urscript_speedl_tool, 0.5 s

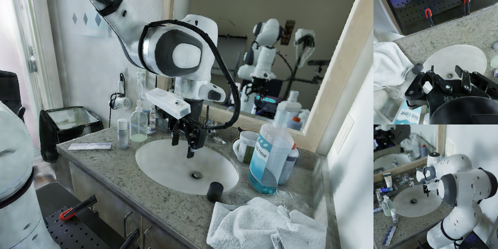R 18 281 473, -3 100 2, -64 -3 77, 70. Camera 403, 4 39 92, 99 -11 0

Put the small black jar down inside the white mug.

speedl(in_tool([-0.047, -0.131, 0.034, 0.00, -0.01, 0.29]), a=5)
rq_move(51)
